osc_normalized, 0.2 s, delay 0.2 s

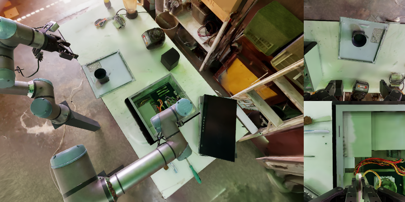R 658 -221 211, 1 1 -100, 6 100 1, 11. L 375 372 440, 49 1 -87, -3 100 -1, 87. Camera 449 -277 1158, 16 23 -96, 83 -56 0

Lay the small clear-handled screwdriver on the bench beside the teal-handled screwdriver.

[-0.074, -0.107, 0.008, 0.002, -0.002, -0.005, 1.00, 0.000, 0.000, 0.000, 0.000, 0.000, 0.000, -0.99]
